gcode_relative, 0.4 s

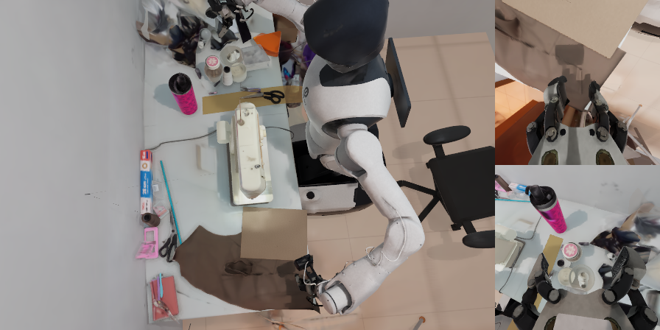R 462 -446 309, 77 33 -54, 38 -93 -2, 120. L 159 641 84, 30 -24 -92, -92 -32 -22, 40. Camera 382 546 1435, -2 -29 -96, -100 8 0

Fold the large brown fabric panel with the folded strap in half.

T2 G91 G1 X-24.2 Y23.1 Z-27.3 A8.7 B5.3 C-10.8 S39.5
